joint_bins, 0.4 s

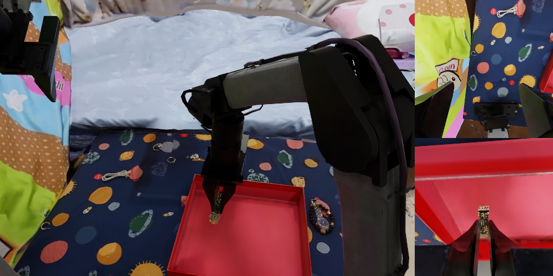R joints 31 111 81 -61 -3 47, 266 -31 48, -3 3 -100, -27 -96 -2, 11. L joints 11 84 111 -87 5 11, 273 276 312, 50 2 -86, -1 -100 -3, 87. Camera -160 2 549, 79 -2 -61, -2 -100 0

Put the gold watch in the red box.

128 133 125 134 129 124 0 128 128 128 128 128 128 255
